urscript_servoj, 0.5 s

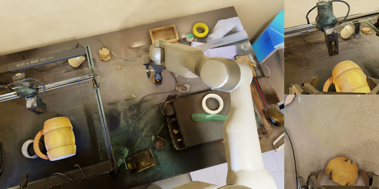R joints 36 75 -122 58 74 -27 -43, 592 -191 11, 0 0 -100, 97 -26 0, 71. L joints 133 -48 -113 -123 -51 35 49, 301 451 322, 76 -30 -58, -38 -92 -3, 89. Camera 173 29 1163, 29 -10 -95, -31 -95 0
servoj([0.6318, 1.3090, -2.1287, 1.0198, 1.2998, -0.4725, -0.7419]) # right
rq_move(52) # right
servoj([2.3276, -0.8365, -1.9788, -2.1485, -0.8971, 0.6164, 0.8492]) # left
rq_move(0) # left

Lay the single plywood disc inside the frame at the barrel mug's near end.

servoj([0.6329, 1.3261, -2.1564, 1.0100, 1.3297, -0.4573, -0.7403]) # right
rq_move(54) # right
